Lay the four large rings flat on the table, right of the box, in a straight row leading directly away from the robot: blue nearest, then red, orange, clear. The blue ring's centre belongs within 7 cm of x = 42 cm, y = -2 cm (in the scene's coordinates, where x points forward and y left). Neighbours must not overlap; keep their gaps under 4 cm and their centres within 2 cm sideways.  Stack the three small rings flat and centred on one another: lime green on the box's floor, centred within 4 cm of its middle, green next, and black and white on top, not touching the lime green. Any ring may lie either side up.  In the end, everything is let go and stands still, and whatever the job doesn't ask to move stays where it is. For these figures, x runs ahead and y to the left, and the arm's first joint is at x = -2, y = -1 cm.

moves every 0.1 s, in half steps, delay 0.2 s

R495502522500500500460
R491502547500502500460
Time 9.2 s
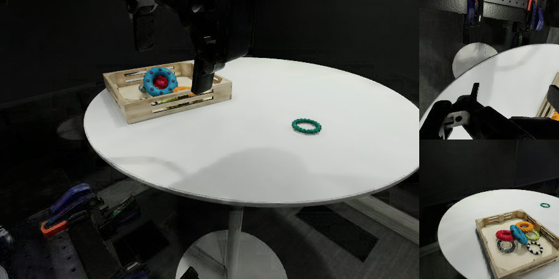C532 R489520314484596524431472567088e392429253

R480506598502506500463
R473510640502512500473
R465516673502518500482
R462520687502522500492
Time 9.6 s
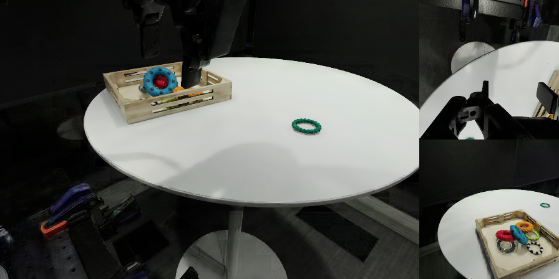C532 R488520321484596524431472567062e393429254

R463522693502524500500
R463522693502528502500
R465522693504530502500
R469520695504530502500
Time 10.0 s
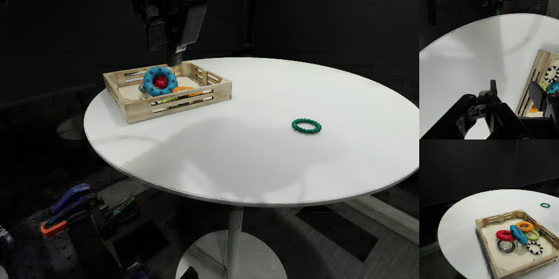C532 R482522349488596527437472572048e400425258

R471518698504530502500
R473518700502530502500
R474520704502528504500
R472524706502526504500
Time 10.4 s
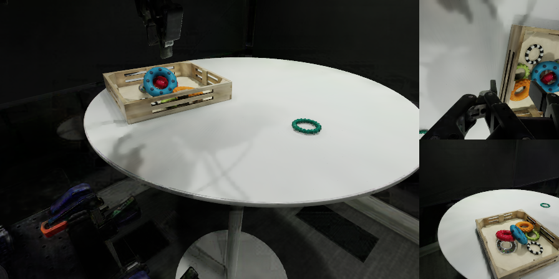C532 R475525376493595530447471579048e408421270

R473526702502524506500
R475530694502520506500
R486530657502516504500
R496528625500510502500
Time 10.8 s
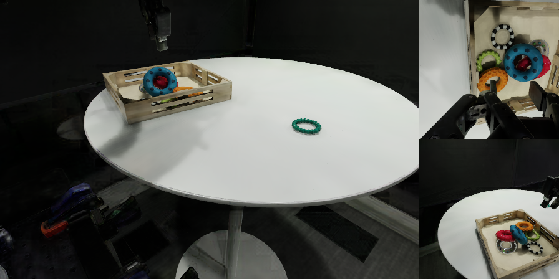C532 R469527403497595533456469584048e417420287

R505520578500508500500
R509508545
R508500524
R505496512
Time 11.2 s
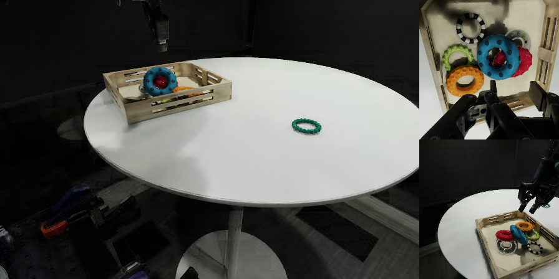C532 R467531419497594533460468586048e424421300

R505496508
R503496508
R502498506
R500500506
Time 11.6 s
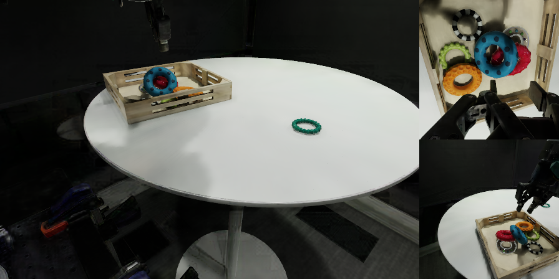C532 R468531422497594534461468586048e425422302

hold
hold
hold
hold
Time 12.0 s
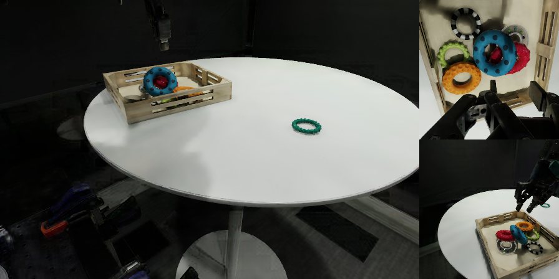C532 R468531422498594533462468587048e425422302

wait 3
R492518505502500504500
R485536511503500508500
R472574524509500517500
R460604537514502525500
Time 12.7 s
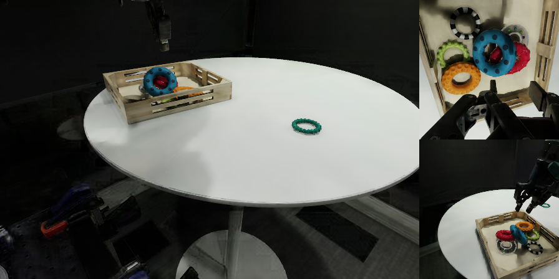C532 R468532423498594533462468587048e426423303

R464610536511500521500
R476604534509500515500
R486576527505498508500
R492548525504498506500
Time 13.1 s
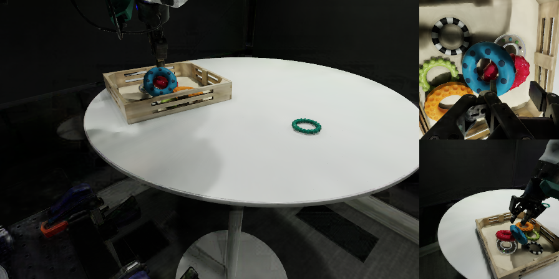C532 R463545427489592538467461586048e429425311

R497522520504498504460
R499506514506498502460
R501498508506498502460
R498494502504498502464
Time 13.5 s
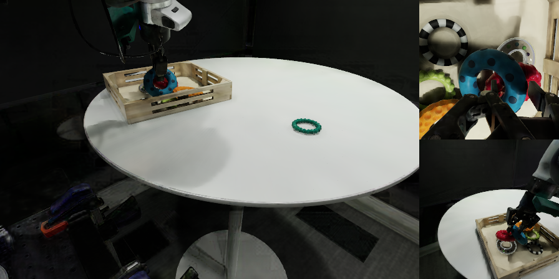C532 R461554430488592538468460586041e433429317

R498494500504498502470
R498492500504498502470
R498472496502498502470
R495452492
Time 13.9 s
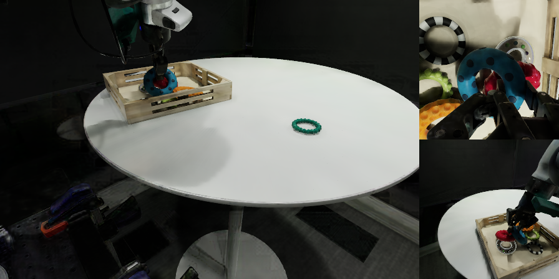C532 R461554431487591539468459585030e433429317

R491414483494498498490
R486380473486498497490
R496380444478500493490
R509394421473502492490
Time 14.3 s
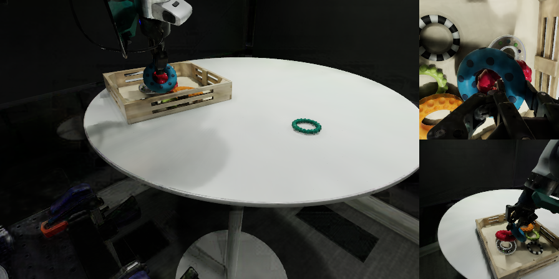C532 R461550432487591540467458585030e432428316

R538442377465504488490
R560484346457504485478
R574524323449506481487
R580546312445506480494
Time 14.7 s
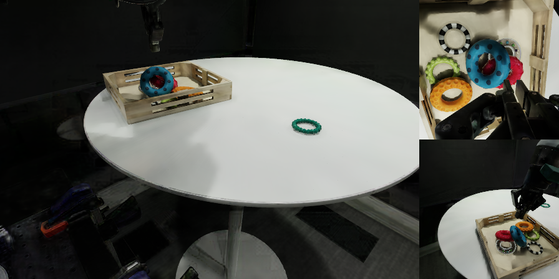C532 R462534426489595530464468587013e427424306

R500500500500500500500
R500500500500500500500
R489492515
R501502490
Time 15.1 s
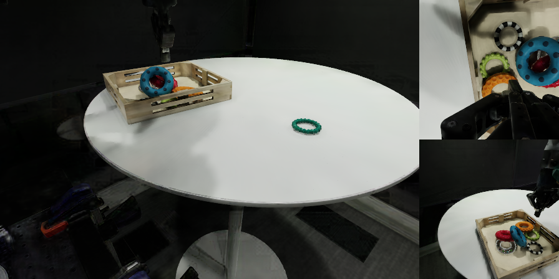C532 R471537409496599513463487592000e426422302

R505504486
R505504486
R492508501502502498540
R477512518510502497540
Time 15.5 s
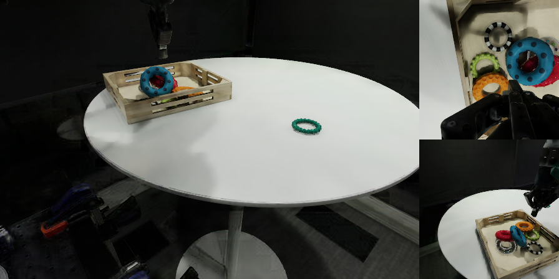C532 R470536411496599515462485591000e426422302

R459524541526506494540
R440532560538510493537
R434550567546512495528
R436562566548512497519
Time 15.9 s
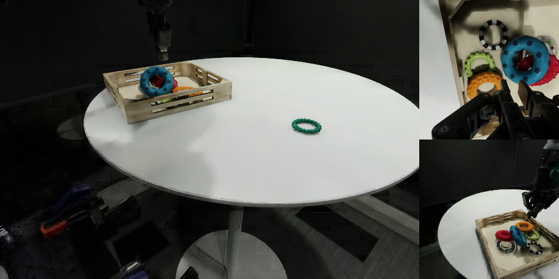C532 R468538415498598521462480590025e426423303

R459570553536510498510
R483576539522506497500
R500562528512504497500
R506546524508502497500
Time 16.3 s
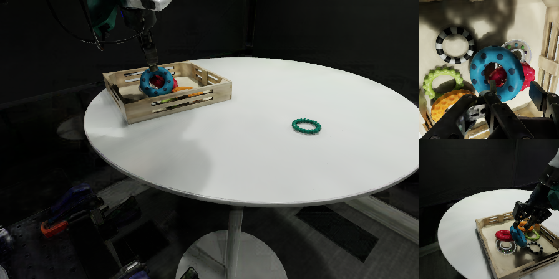C532 R459546425500591541466462586049e426424308

R503524518
R503506516
R503496512
R503492510
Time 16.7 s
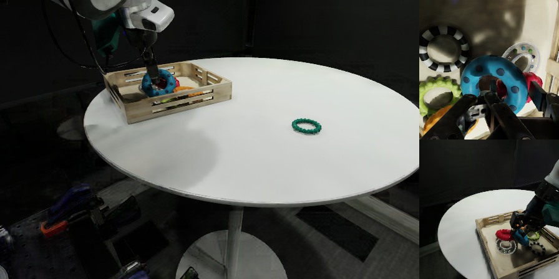C532 R459554427502590543467460586048e429427315

R503494508
R501494508
R500496506
R502498504
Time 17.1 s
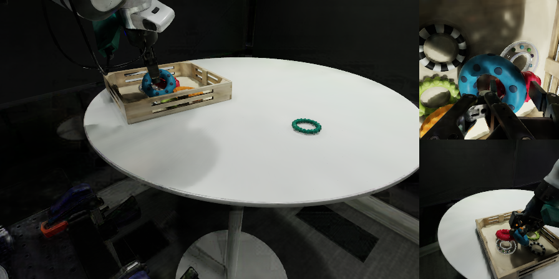C532 R459554427502590544467460585048e429427315

hold
hold
hold
hold
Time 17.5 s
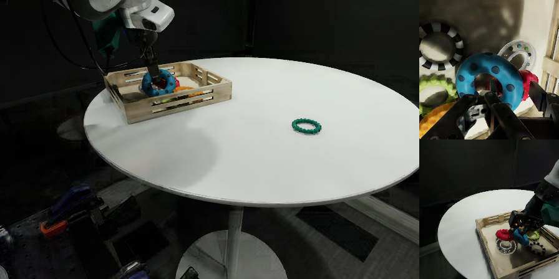C532 R459553428502589545467459585048e429427315

hold
hold
R504500500500500500460
R510498501500500500460
R510498501500500500460
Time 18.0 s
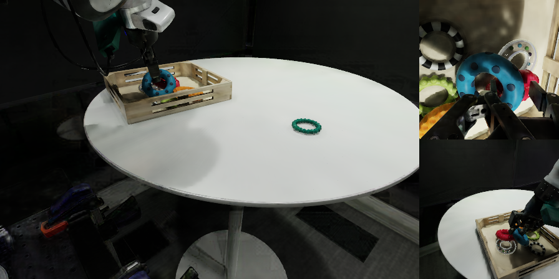C532 R459553428502589545467459585047e429427315

R506498500498500500464
R502500498498500502469
R500498498498500502469
R496478494498500500469
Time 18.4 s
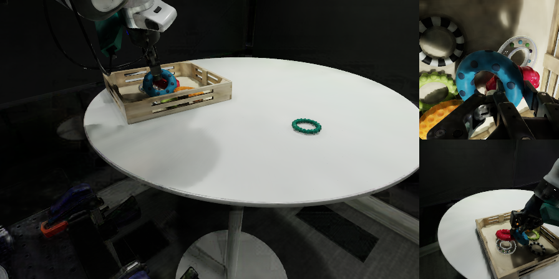C532 R460553428502589545467458585031e429427315

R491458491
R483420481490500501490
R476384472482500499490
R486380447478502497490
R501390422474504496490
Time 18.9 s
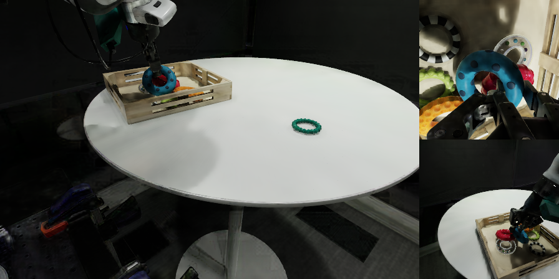C532 R460549429502590543466460585031e428426313

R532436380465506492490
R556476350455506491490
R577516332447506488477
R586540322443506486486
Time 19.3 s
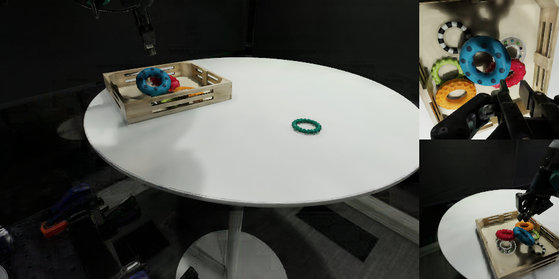C532 R459535423502594534464469588023e423422302

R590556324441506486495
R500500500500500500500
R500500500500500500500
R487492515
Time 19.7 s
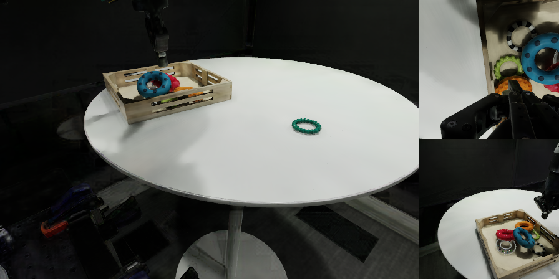C532 R472539400507599508464495593000e423421297

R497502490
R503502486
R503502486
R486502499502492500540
